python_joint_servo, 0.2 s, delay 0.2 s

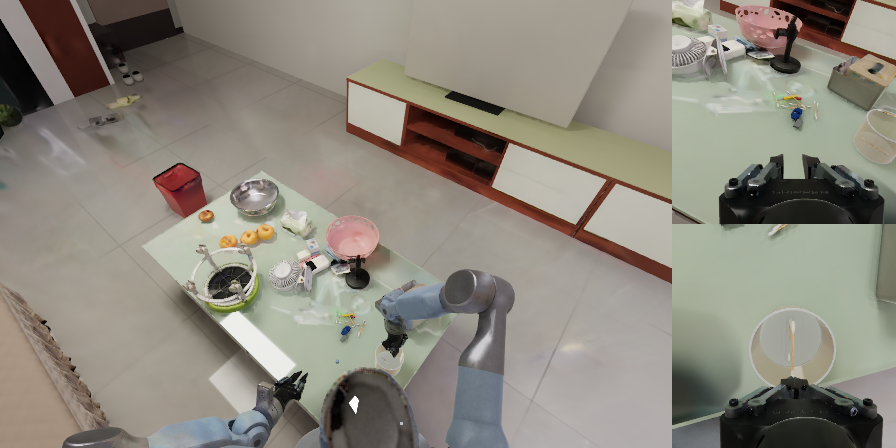R joints 55 75 -127 92 145 -41 10, 429 -179 119, -12 -6 -99, 49 -87 0, 1. L joints 1 -11 84 -133 -74 -11 -31, 361 144 174, 70 -42 -58, -38 -90 19, 22. Camera -103 45 1387, 69 -3 -73, -5 -100 -1
right.servo_j([0.964, 1.311, -2.222, 1.610, 2.537, -0.719, 0.177])
right.gripper.move(0.001)
left.servo_j([0.015, -0.184, 1.468, -2.324, -1.299, -0.198, -0.547])
left.gripper.move(0.022)

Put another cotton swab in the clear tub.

right.servo_j([0.815, 1.338, -2.229, 1.519, 2.504, -0.648, 0.172])
right.gripper.move(0.000)
